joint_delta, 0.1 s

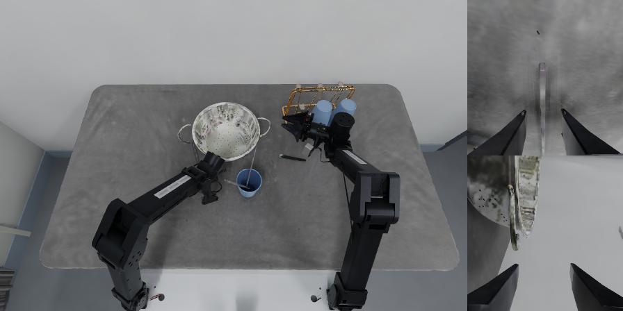R joints -3 129 85 38 -69 -101, 546 -168 151, 39 92 -6, -2 8 100, 43. L joints -31 112 73 -30 -22 134, 399 132 18, 45 15 -88, -32 95 0, 28. Camera 65 6 870, 44 1 -90, 0 -100 -1

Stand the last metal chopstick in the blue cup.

R500500500500500500499 L498510496511498494472
